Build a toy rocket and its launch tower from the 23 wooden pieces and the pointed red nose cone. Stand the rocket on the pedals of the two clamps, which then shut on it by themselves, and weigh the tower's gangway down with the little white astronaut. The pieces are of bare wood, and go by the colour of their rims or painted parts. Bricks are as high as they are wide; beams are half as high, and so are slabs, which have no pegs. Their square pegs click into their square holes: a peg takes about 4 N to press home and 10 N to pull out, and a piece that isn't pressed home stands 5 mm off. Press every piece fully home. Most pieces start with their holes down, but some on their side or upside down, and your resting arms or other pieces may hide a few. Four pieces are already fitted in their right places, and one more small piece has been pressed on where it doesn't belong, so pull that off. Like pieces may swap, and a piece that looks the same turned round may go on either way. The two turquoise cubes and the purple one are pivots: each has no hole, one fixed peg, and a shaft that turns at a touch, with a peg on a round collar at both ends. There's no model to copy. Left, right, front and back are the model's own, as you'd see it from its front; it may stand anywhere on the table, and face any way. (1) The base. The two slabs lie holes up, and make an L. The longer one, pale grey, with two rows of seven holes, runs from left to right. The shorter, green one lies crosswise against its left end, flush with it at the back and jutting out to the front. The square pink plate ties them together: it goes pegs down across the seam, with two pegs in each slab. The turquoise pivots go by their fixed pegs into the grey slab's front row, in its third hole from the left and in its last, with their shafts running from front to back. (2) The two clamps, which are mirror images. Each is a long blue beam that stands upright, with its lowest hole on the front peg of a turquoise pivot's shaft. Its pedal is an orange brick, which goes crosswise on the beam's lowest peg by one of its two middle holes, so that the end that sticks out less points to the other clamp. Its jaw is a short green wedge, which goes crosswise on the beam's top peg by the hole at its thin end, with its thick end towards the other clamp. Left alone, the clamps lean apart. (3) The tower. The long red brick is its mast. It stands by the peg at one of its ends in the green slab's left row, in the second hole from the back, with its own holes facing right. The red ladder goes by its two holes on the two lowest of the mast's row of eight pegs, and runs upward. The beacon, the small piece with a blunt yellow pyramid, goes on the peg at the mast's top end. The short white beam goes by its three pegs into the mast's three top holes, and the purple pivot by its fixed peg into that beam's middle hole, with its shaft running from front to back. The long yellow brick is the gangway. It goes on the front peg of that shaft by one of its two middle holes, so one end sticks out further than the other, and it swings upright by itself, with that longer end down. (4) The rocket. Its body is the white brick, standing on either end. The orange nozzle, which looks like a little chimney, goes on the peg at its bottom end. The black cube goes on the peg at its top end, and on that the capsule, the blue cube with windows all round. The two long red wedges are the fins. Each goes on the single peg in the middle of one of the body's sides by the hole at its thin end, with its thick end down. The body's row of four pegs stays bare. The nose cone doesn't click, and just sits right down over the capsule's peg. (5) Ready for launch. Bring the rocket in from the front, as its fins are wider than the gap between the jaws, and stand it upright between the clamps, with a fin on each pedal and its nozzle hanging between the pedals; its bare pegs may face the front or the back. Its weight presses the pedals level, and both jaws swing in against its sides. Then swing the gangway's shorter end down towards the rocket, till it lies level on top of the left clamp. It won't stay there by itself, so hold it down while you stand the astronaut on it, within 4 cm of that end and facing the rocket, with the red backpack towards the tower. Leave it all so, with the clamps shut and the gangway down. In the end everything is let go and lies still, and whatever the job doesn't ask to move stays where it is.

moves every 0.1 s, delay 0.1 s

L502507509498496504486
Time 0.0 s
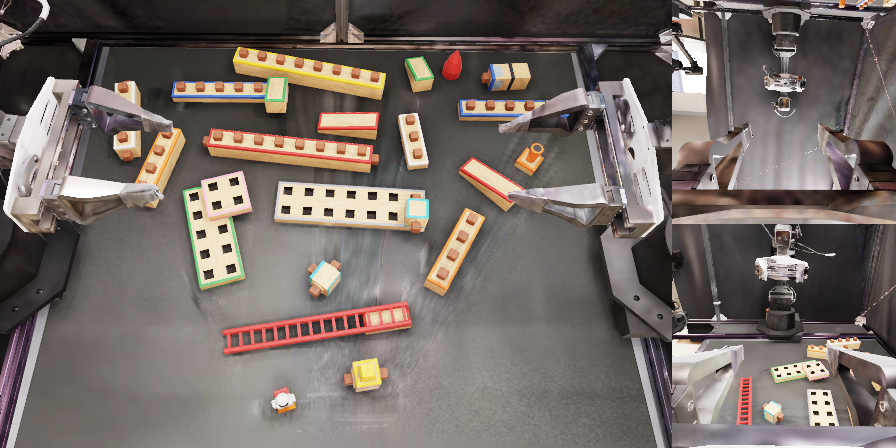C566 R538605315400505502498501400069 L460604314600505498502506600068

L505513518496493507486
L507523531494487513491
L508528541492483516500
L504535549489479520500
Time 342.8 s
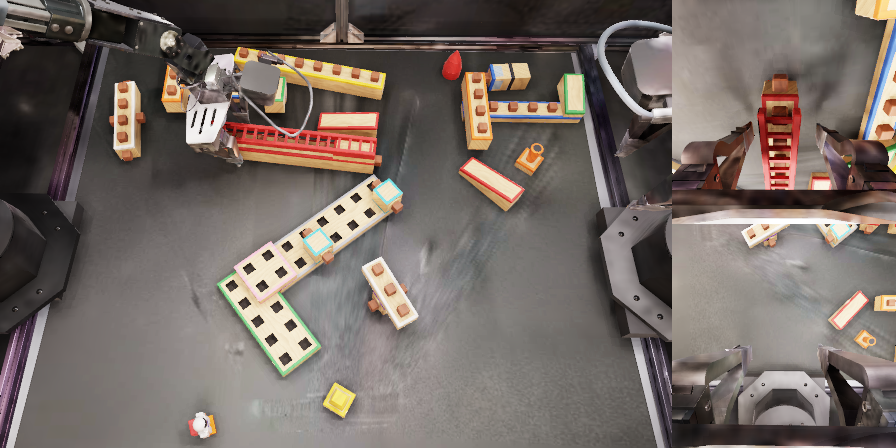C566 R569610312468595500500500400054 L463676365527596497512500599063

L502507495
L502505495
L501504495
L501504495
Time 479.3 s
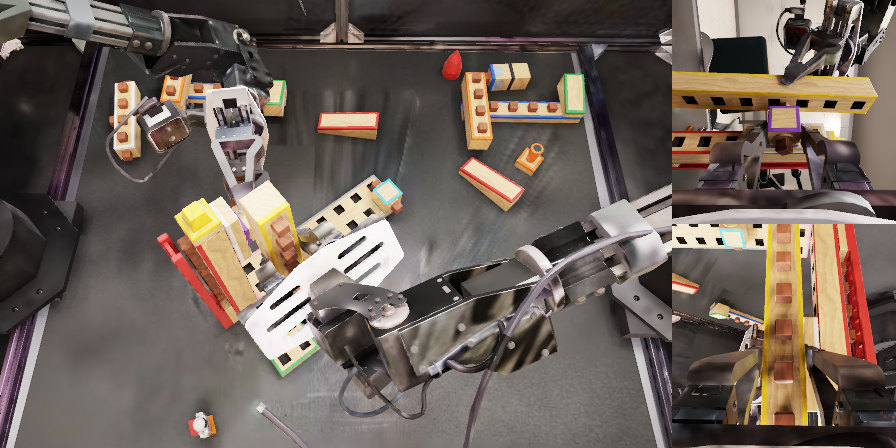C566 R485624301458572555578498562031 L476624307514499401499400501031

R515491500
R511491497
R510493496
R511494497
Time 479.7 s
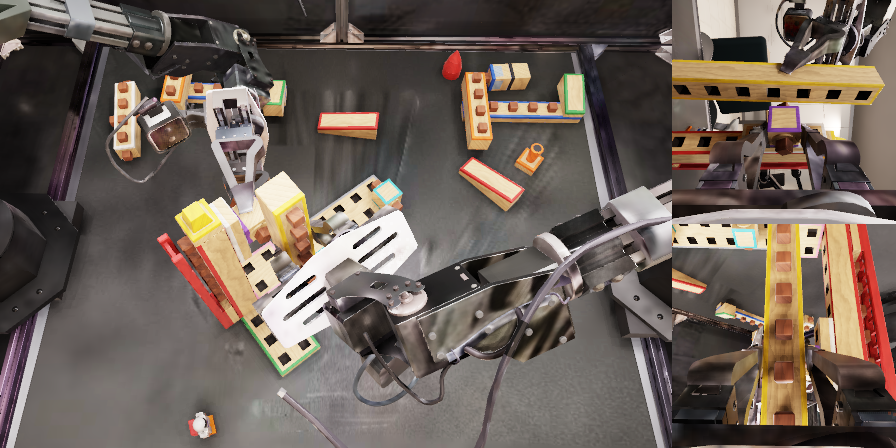C566 R488624303458572555578498562031 L476624307514499401499400501031

R512493496
R511493496
R510493494
R509494492
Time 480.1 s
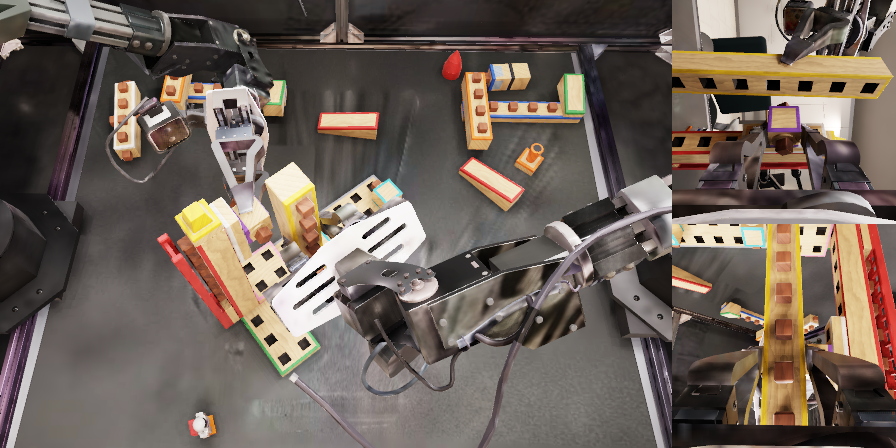C566 R490624305458572556578498562031 L476624307514499401499400501031

R507494491
R506494491
R506494491
R505494490
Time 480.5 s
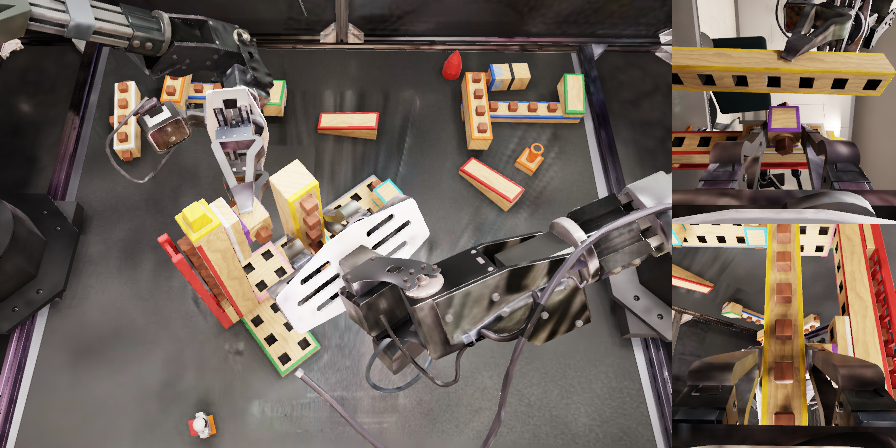C566 R490624306458572556578498562031 L476624307514499401499400501031

R505493489
R504496490
R503498491
R502500493
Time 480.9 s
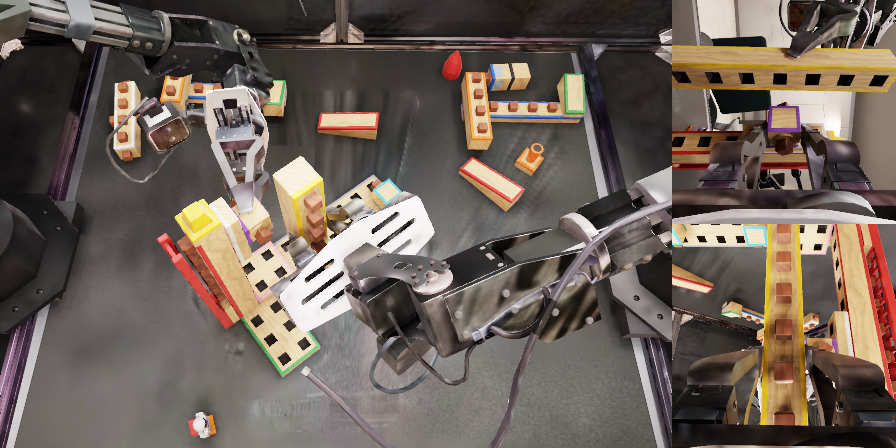C566 R491622304457572555578500562031 L476624307514499401499400501031

R501499497
R501500500
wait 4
R497500498497500504490
R495500496494500509490
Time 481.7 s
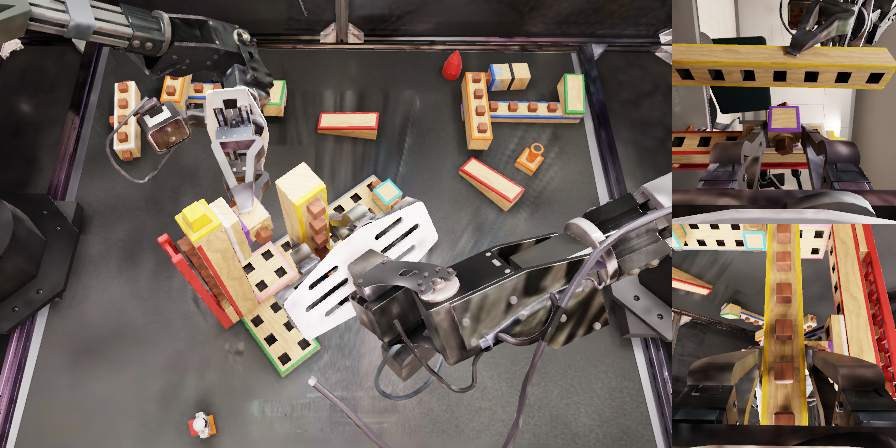C566 R492623304456572554578501563031 L476624307514499401499400501031

R492500493490500514490
R491501492488499516490
R491500493488499516490
R491500494488500516490
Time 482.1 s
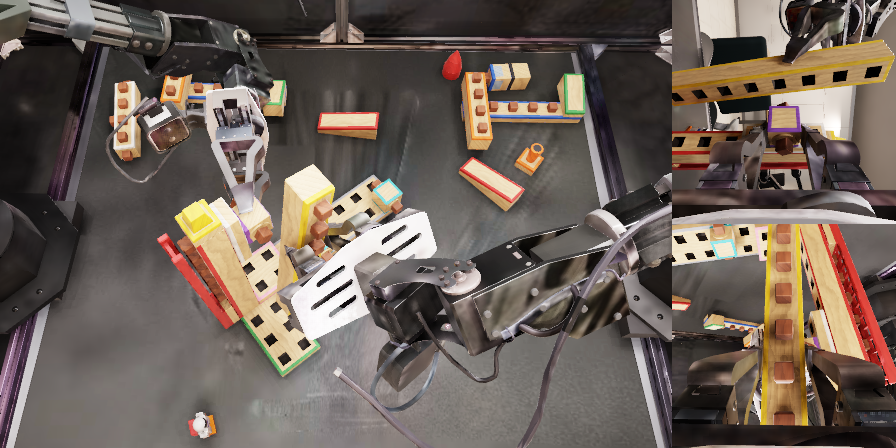C566 R489623301445570545577521561031 L476624307514499401499400501031

R493500498492500511490
R493500499494499509490
R493500501493500510490
R492500503493500509490
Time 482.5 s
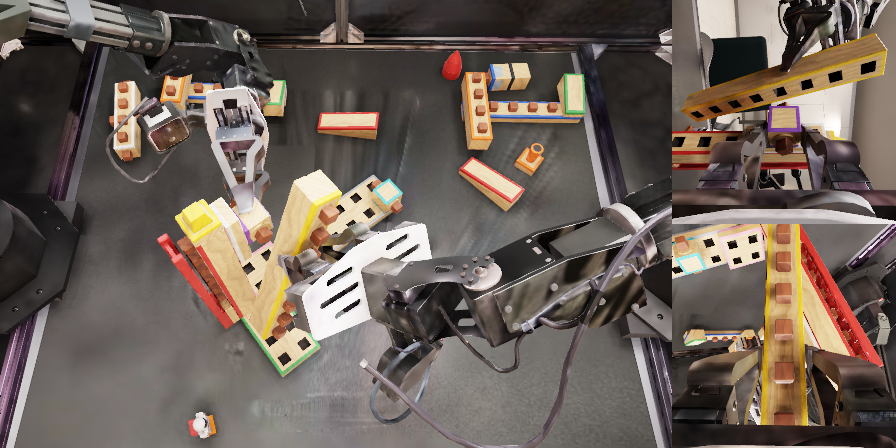C566 R487623298434565537572539558031 L476624307514499401499400501031

R491500507495501507490
R491501510497501505490
R494501508499501503490
R496500506
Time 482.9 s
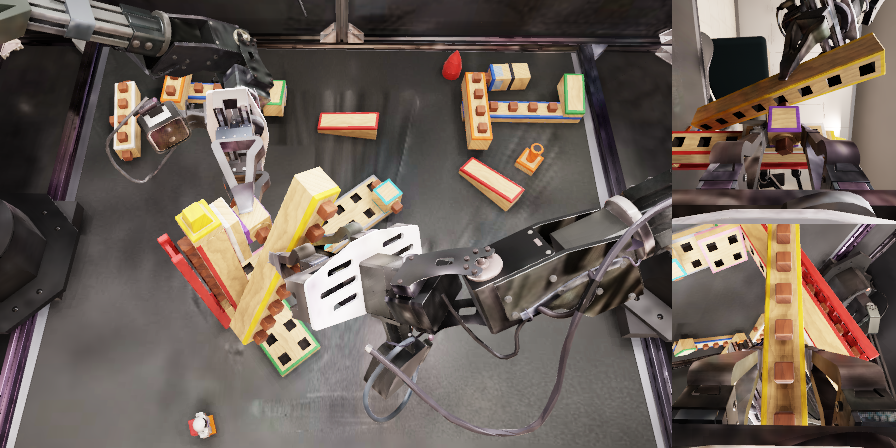C566 R485623299429562534568548556031 L476624307514499401499400501031

R498501504
R498501504
R498501504
R498501504
R499502503
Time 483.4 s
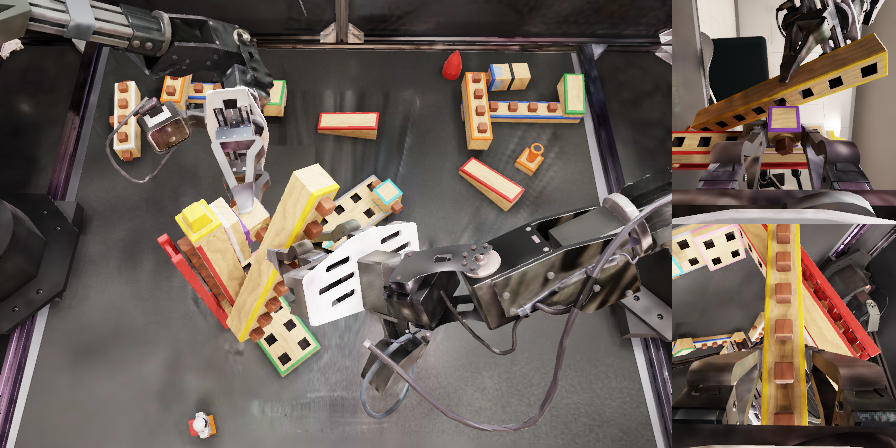C566 R485623299429561534568548555031 L476624307514499401499400501031

R499502502
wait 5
R500500499
hold
hold
R500499498
R500499499
R499500499
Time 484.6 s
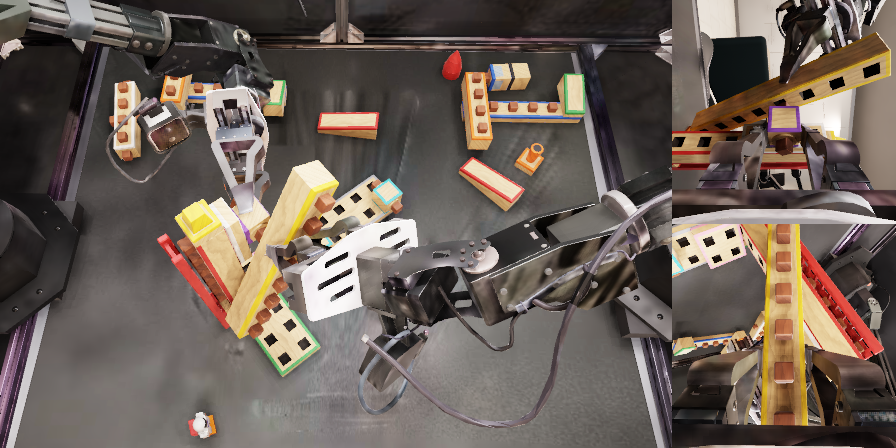C566 R485623300429561535568548555031 L476624306514499401499400501031

hold
R498499500
R498499500
R498499501
R497499501
R497499502
R497499502
R497499502
R497498502
R497499502
R497498503
R498499503
R498499502
R498499502
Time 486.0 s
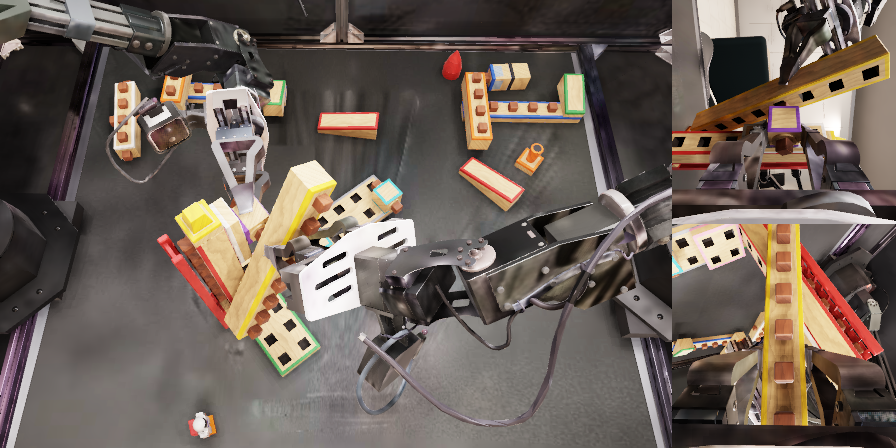C566 R484623300429562534568549555031 L476624306514499401499400501031

R499499503
R500499502
R500500503
R499499503
R499499502
R500500503
R499499502
R500500502
R500500502
R500500502
R500500502
R500500502
R501500500
R502500499
R503499497
R505499495
R505498496
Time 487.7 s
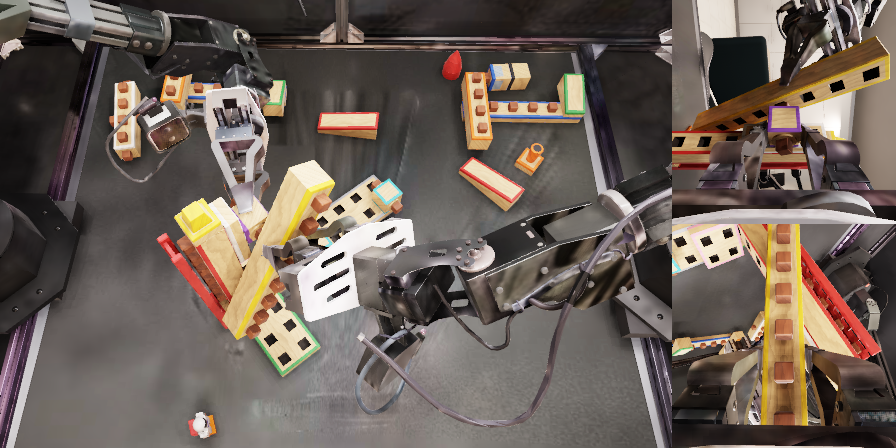C566 R484622300429561534568548555031 L476624307514499401499400501031

R506498495
R505498495
R504498496
R503499496
R503498497
R503498497
R503498498
R503498497
R503498497
R503498497
R503499497
R503499496
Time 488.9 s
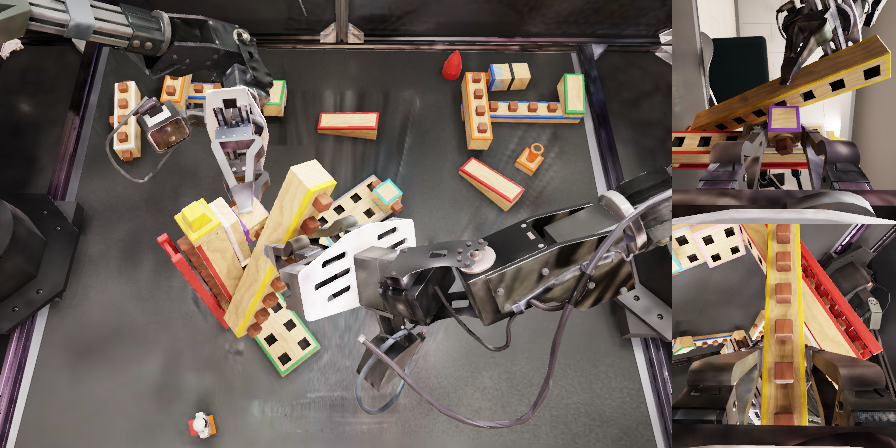C566 R484622300429561535568548555031 L476624307514499401499400501031

R503498497
R502498497
R502498497
R501498497
R501501497
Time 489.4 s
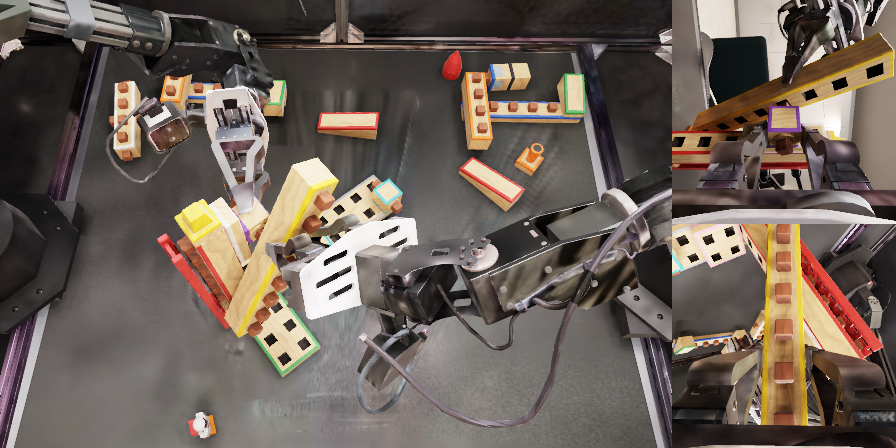C566 R484622300429561535569549554031 L476624307514499401499400501031

R501502497
R501501497
R501501497
R500501498
R500501498
hold
hold
hold
hold
R500501498
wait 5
R499501500
R499500501
hold
R498501502
R498500502
R498500503
R498501503
R497500503
R498501504
R498501504
R498500503
R498500504
R498501504
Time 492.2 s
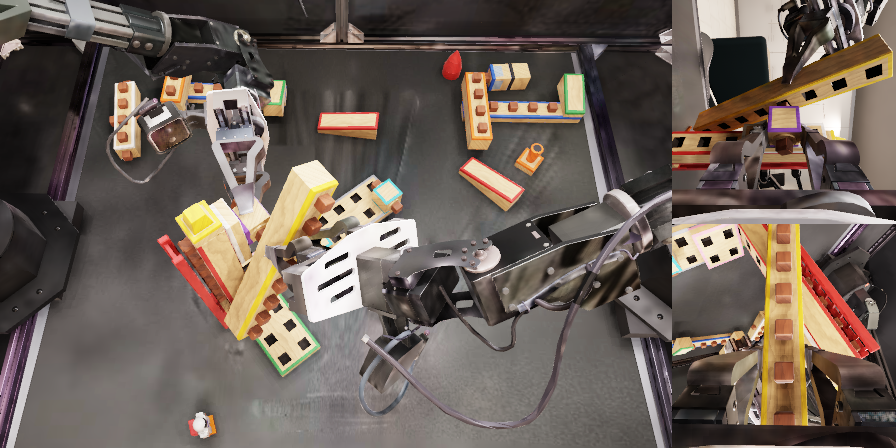C566 R484622300429561534568549555031 L476624306514499401499400501031

R498500504
R498500503
R498499501
R499501501
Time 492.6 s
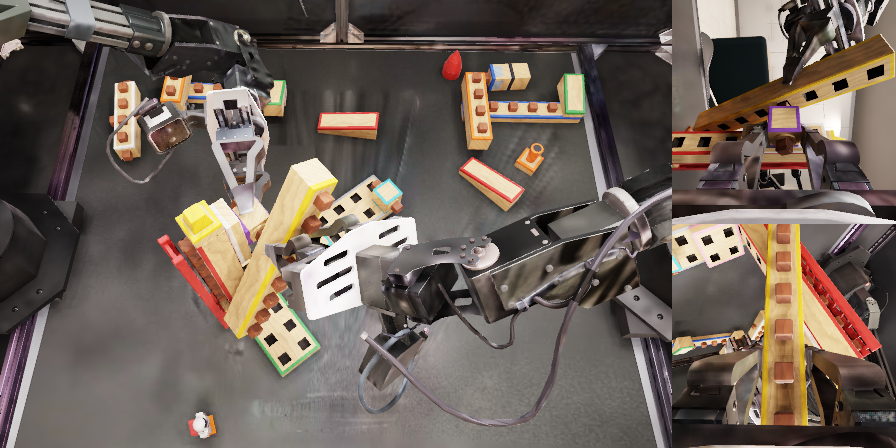C566 R484622300429561534568549555031 L476624306514499401499400501031

R499501502
R499501502
R500501502
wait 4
R500500501
hold
R499500502
R499500502
R499501503
R498500503
R499500502
R499501502
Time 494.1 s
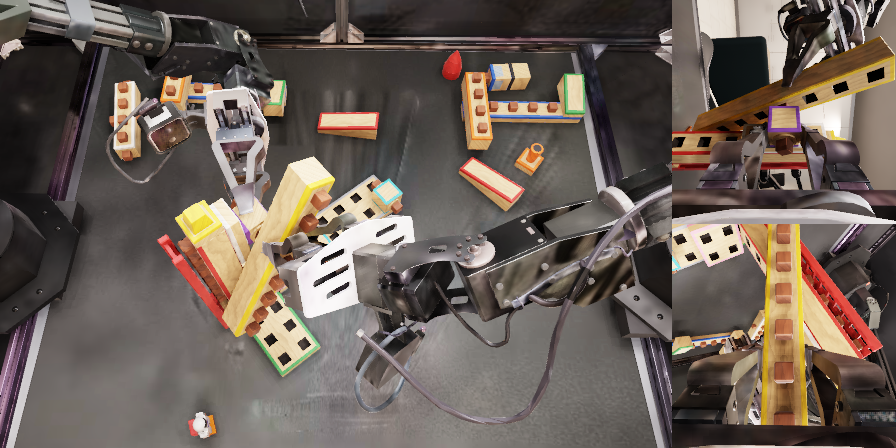C566 R484622301429561534568548555031 L476624306514499401499400501031

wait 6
R500500504 L500500499
R499500507500501499490 L500500498
R499500509500502499490 L500500497
R498500511 L500500496500501500490
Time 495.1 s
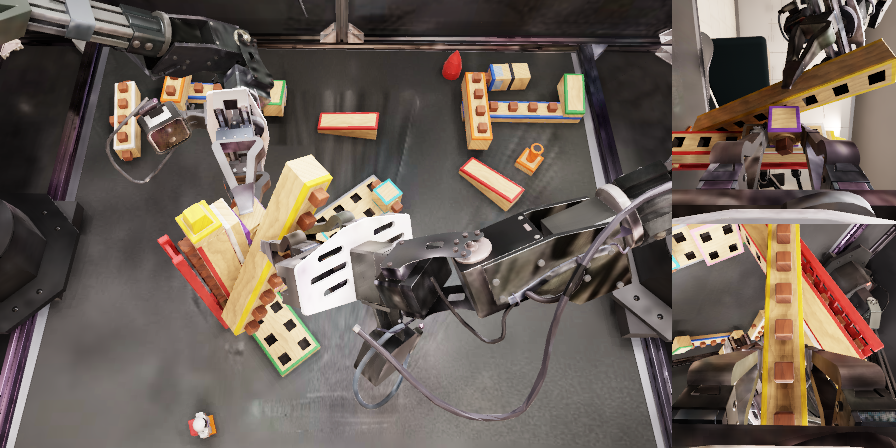C566 R483622301429562534568548555031 L476624306514499401499400501031

R497499513501503500490 L500500495
R498499516501503500490 L500500495
R497499517501503500490 L501500494
R497499520501504500490 L501499493500502500490
